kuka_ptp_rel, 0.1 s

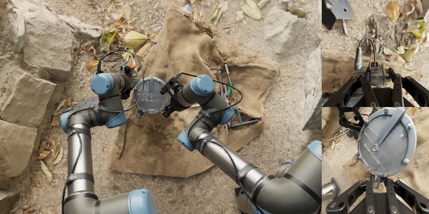R joints -57 -105 -116 -38 116 4, 475 -18 113, -7 46 -88, 50 -75 -43, 34. L joints -90 -116 -101 -45 74 -72, 639 97 104, 17 -26 -95, 92 -30 24, 62. Camera 352 33 1439, 11 -3 -99, -25 -97 0

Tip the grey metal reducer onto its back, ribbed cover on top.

R: PTP_REL {A1 -0.40, A2 -0.31, A3 0.46, A4 -0.81, A5 0.74, A6 -0.49}
R: GRIP(0.3)
L: PTP_REL {A1 -0.10, A2 -0.46, A3 0.90, A4 -1.45, A5 0.20, A6 -0.13}
L: GRIP(22.5)
